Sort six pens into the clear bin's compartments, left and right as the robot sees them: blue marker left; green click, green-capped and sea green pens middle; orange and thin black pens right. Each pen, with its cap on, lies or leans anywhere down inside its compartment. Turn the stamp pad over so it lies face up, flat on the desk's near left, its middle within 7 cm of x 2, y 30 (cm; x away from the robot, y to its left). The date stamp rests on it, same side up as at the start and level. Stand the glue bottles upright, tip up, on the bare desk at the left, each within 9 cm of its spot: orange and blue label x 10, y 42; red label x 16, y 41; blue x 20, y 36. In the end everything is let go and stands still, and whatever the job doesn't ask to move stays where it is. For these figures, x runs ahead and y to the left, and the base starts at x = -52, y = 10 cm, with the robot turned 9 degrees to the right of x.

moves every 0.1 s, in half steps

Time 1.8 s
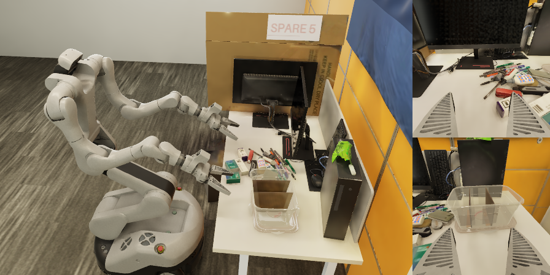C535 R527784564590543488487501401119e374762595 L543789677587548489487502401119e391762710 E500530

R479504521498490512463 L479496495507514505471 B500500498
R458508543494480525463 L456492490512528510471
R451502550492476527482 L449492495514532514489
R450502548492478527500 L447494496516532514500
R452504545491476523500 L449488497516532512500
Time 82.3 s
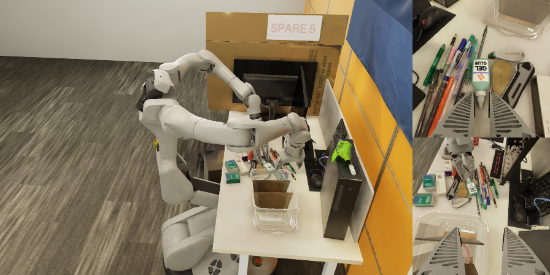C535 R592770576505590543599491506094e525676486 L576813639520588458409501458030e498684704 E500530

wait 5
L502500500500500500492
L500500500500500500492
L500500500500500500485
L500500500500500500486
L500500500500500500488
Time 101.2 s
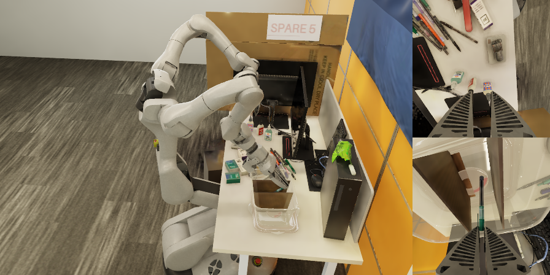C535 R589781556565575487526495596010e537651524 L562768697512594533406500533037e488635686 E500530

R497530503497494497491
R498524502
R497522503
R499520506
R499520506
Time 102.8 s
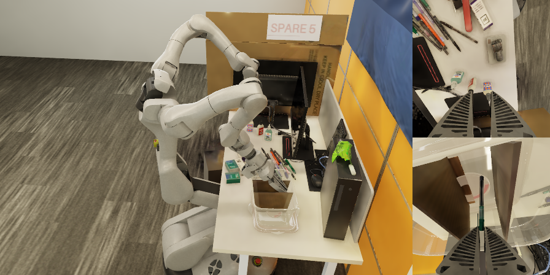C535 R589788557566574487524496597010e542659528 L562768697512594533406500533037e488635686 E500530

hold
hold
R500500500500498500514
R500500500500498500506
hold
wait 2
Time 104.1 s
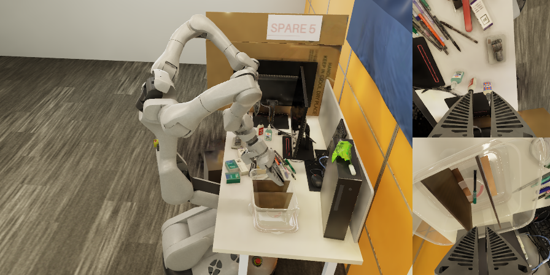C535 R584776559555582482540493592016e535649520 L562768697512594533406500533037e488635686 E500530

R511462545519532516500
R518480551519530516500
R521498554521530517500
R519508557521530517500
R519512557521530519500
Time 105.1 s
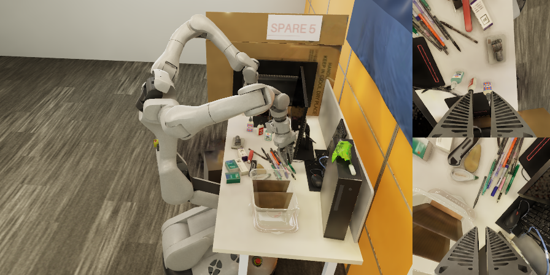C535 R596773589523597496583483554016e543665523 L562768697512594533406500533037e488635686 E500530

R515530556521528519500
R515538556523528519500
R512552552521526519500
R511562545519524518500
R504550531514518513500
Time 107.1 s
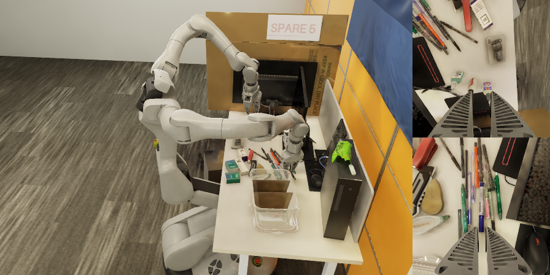C535 R603805610502598522598494517016e548699533 L562768697512594533406500533037e488635686 E500530

R497508503
R497504503
R495502505
R495502505
R495502503
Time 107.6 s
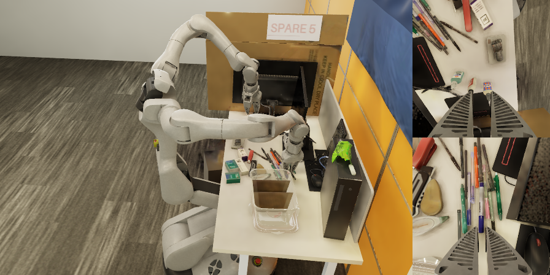C535 R603806610502598522598494517016e548700533 L562768697512594533406500533037e488635686 E500530

R496502501
hold
hold
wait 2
R502510502500502502509
R501520504500502502509
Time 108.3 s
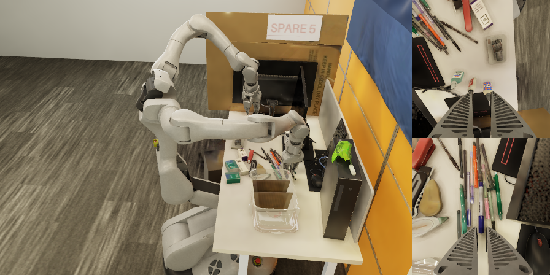C535 R604807610501597522599495515021e548701534 L562768697512594533406500533037e488635686 E500530

R497522505500500502505
R497516505
R499514504
R499510504
R500510502
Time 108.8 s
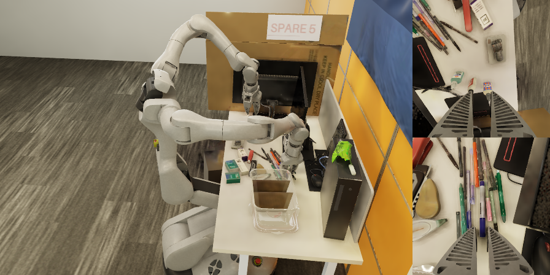C535 R603811611500597522599496515023e547703536 L562768697512594533406500533037e488635686 E500530

R502512502
R503512503
R503508503
R504504501
hold
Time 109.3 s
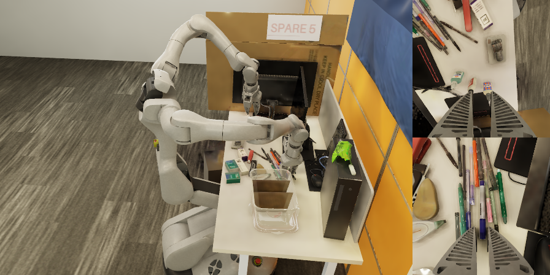C535 R603812612500597523599497515024e547705537 L562768697512594533406500533037e488635686 E500530

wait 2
R502502500498498498492
R502502500498498498492
R500502498500498498487
R500500498500500500489
R500500498500500500491
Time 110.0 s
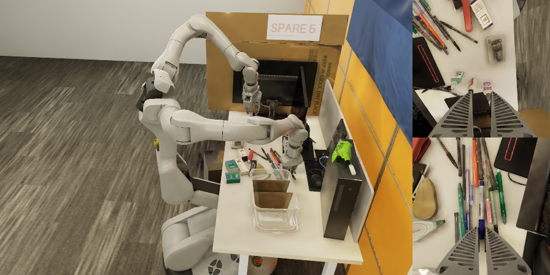C535 R603812612501597523599496515012e547704536 L562768697512594533406500533037e488635686 E500530

R500500498500500500495
R500500498500500500495
R501476496500500500495
R499454496
R498428489
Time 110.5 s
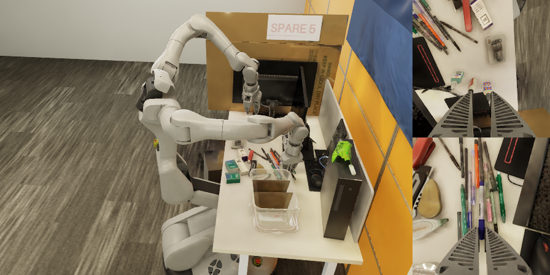C535 R602808611500598522599496516012e548702535 L562768697512594533406500533037e488635686 E500530

R492416488
R497442493
R502474498
R500492502
R500492502
R500492502
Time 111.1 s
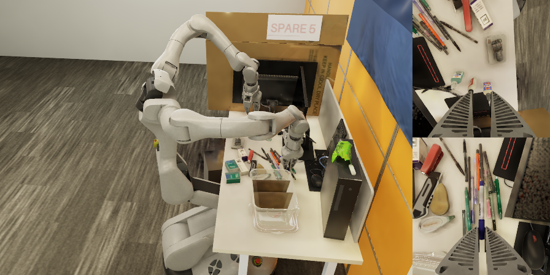C535 R602799610501597522599495516012e548696531 L562768697512594533406500533037e488635686 E500530

R500494502
R500496502
hold
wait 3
R494472491497486493490
R486444481495470487490
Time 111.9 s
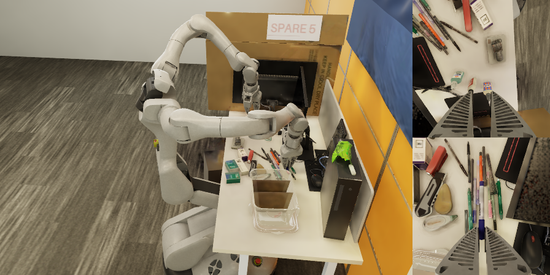C535 R600797609501598522598495519012e548694530 L562768697512594533406500533037e488635686 E500530

R489432475494462482490
R488430477495462483490
R487432473495464483490
R488436469496464481490
R489440467494464480490
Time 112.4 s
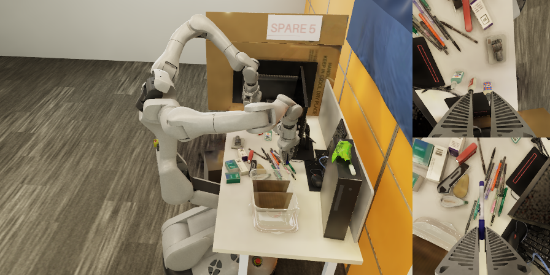C535 R596779602511598518583481552012e544678516 L562768697512594533406500533037e488635686 E500530

R487444463494464480490
R486448460494464480490e471472437
R486450458494466480490e465478433
R484454458496466481490
R485456454494466478490
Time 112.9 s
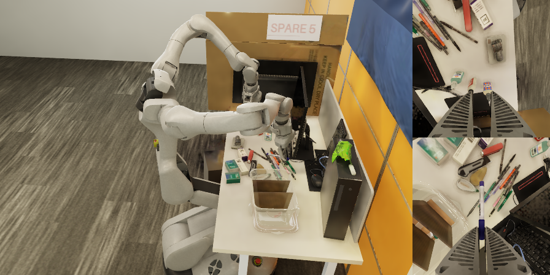C535 R593767591523596517559472576012e536671501 L562768697512594533406500533037e488635686 E500530

R485456454494466478490
R485458454496466479490
R485462456494468478490
R484466458492468478490
R489478467490468478490
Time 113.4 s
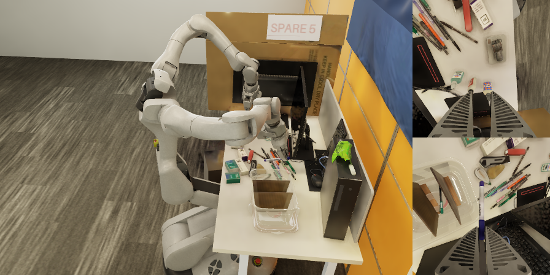C535 R590759580535592520531469590012e524670487 L562768697512594533406500533037e488635686 E500530

R489490473488470477490
R492508482485474476490
R492520490483476474490
R495536497481480474490
R497544503479482473490
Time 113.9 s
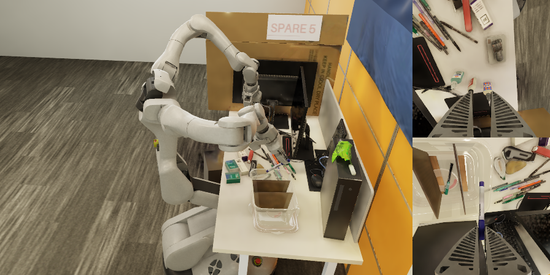C535 R590761576554582516501480598012e520672483 L562768697512594533406500533037e488635686 E500530

R495556505477482475490
R491560506477482475490
R491562506477482475490
R488566508478482477490
R486564507479484481490
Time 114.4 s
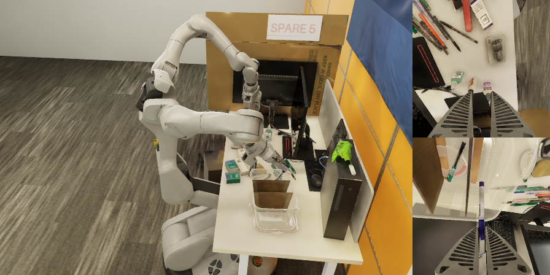C535 R591772578572569511484501599012e532672494 L562768697512594533406500533037e488635686 E500530

R487556505483488486490e553506577
R491546502488490489490e542504570
R495530505492492490490
R496526501495496495490
R494526499
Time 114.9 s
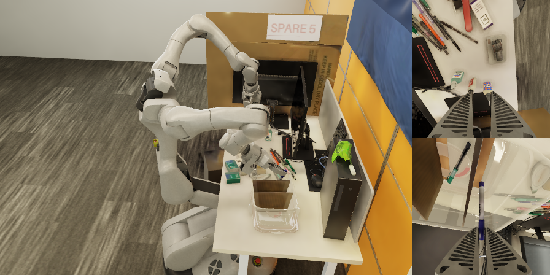C535 R590780579577563510479510597012e540674507 L562768697512594533406500533037e488635686 E500530

R496524499
R498522500e510498521
R498520500e510494522
R498518500
R497518497
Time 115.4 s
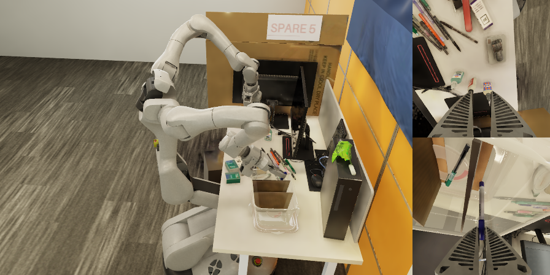C535 R590783579577563510479510597012e542675510 L562768697512594533406500533037e488635686 E500530

R497514497
R496508499
R498506500
R498506500
R496506499
R498504502
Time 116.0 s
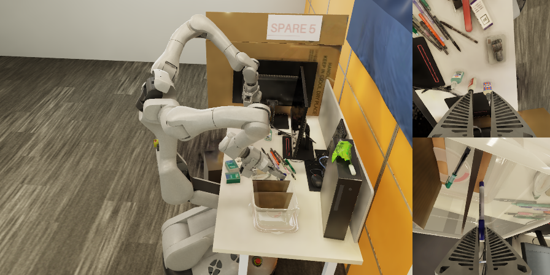C535 R590784579577563510479511597012e542676510 L562768697512594533406500533037e488635686 E500530

hold
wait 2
R500502500500498500514
R500502500500498500507
hold
hold
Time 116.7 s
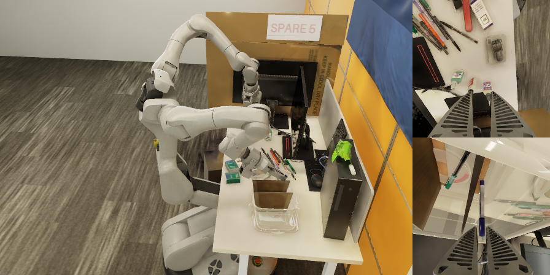C535 R590785579577563510478511597019e541675509 L562768697512594533406500533037e488635686 E500530

hold
hold
R485460503510508508500
R469422504521514519500
R473408511526516520500
R483414513526518520500e441454432
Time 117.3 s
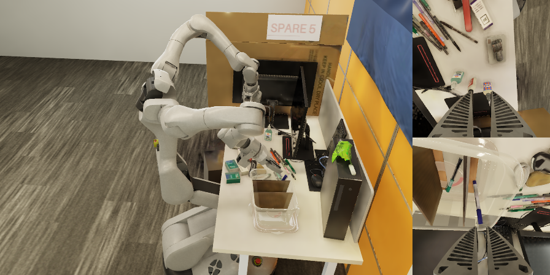C535 R584773579568572512488495599019e534669499 L562768697512594533406500533037e488635686 E500530

R493440515524520521500e457474452
R504456521522518521500
R510482519520520523500
R515496517517522524500
R513512515517522526500
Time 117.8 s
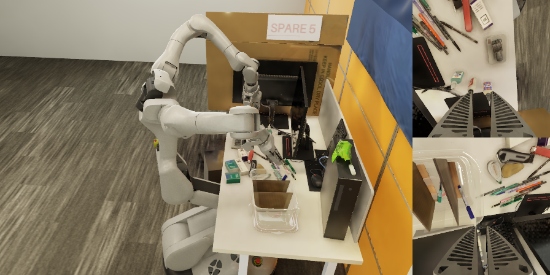C535 R586766584555582514510477597019e529669492 L562768697512594533406500533037e488635686 E500530

R515518517517520526500
R515520517517520528500
R515520517517520528500
R515520517517520528500
R514520519517522528500
